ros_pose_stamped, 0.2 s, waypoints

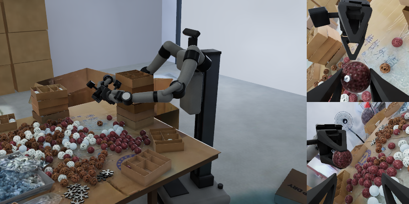R 578 -107 209, 17 99 -1, 71 -13 -69, 63. L 563 -33 231, 17 -91 -38, -75 13 -65, 36. Camera 880 1696 833, -33 -88 -34, -94 35 0
right_pose: {position: {x: 0.5777, y: -0.1074, z: 0.2090}, orientation: {x: -0.674, y: -0.222, z: -0.331, w: 0.622}}
right_gripper: {position: 0.0627}
left_pose: {position: {x: 0.5628, y: -0.0328, z: 0.2313}, orientation: {x: 0.390, y: -0.735, z: 0.530, w: 0.164}}
left_gripper: {position: 0.0361}

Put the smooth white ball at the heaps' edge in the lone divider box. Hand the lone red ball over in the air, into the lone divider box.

right_pose: {position: {x: 0.5761, y: -0.1298, z: 0.2030}, orientation: {x: -0.695, y: -0.270, z: -0.336, w: 0.576}}
right_gripper: {position: 0.0623}
left_pose: {position: {x: 0.5187, y: 0.0652, z: 0.2328}, orientation: {x: 0.563, y: -0.660, z: 0.467, w: 0.174}}
left_gripper: {position: 0.0258}
